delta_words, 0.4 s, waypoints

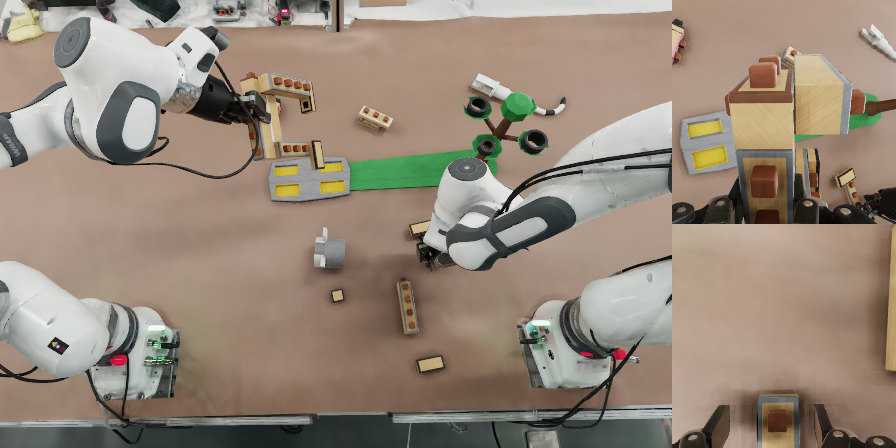R 260 1009 272, 6 97 -25, -97 0 -24, 62. L -160 671 471, 50 84 24, 87 -49 -11, 31. Camera 1032, -1 94 35, 100 1 0

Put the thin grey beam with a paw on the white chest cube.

R left 3 down 2 near 1 tipaway 0 open 1 L right 0 close 31
